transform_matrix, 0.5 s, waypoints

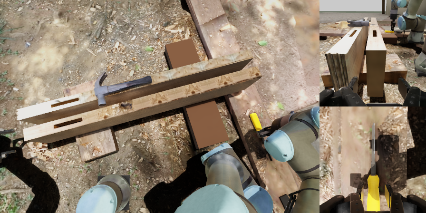R 244 -397 76, -1 0 -100, -27 96 0, 41. L 211 590 176, 24 -89 -38, -96 -27 1, 71. Camera 168 47 858, 24 0 -97, -1 -100 0
right matrix: -0.962 -0.272 -0.009 0.244 -0.272 0.962 0.001 -0.397 0.009 0.004 -1.000 0.076; gripper: 0.041
left matrix: 0.105 -0.964 0.244 0.211 -0.363 -0.265 -0.893 0.590 0.926 0.005 -0.377 0.176; gripper: 0.071

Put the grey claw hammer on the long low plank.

right matrix: -0.999 -0.044 -0.010 0.253 -0.044 0.999 0.006 -0.360 0.009 0.006 -1.000 0.214
left matrix: 0.105 -0.964 0.245 0.211 -0.361 -0.266 -0.894 0.590 0.927 0.005 -0.376 0.176; gripper: 0.072
